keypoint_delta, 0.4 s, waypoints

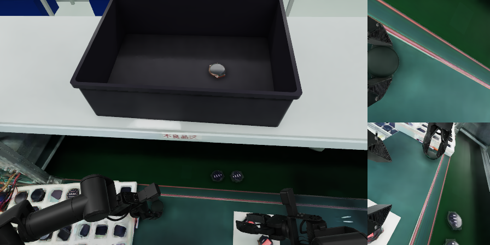R 164 909 152, -74 62 26, 67 61 42, 70. L -168 998 224, 41 90 15, 36 -1 -93, 56. Camera 1017, -5 84 54, 100 6 0

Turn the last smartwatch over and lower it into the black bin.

R468491500483399522439456498 L479442496548454532586457458
